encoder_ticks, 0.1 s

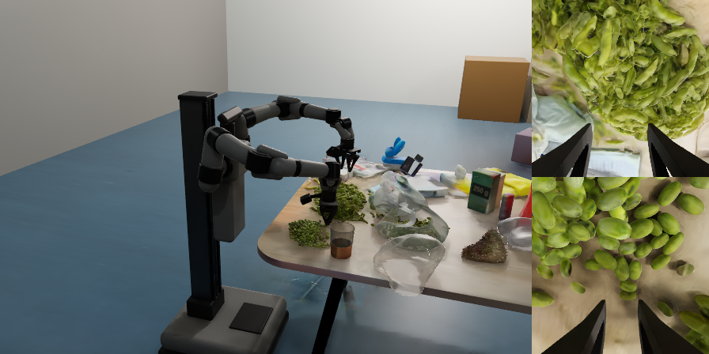R joints -81 30 -75 -83 -24 -57 -66, 462 -44 28, 0 -1 -100, -23 97 -1, 25. L joints -88 60 -65 -99 5 -1 -90, 489 195 172, 0 -1 -100, -85 52 0, 44. Torso joints 400. Base. Camera 747 -1728 830, -29 89 -34, 95 31 0
1126,2392,1198,1101,1772,1395,1294,25,1049,2726,1305,921,2108,2040,1023,44,400,0,0,2048

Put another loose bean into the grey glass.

1135,2391,1198,1100,1759,1399,1300,26,1049,2726,1305,921,2108,2040,1023,45,400,0,0,2048
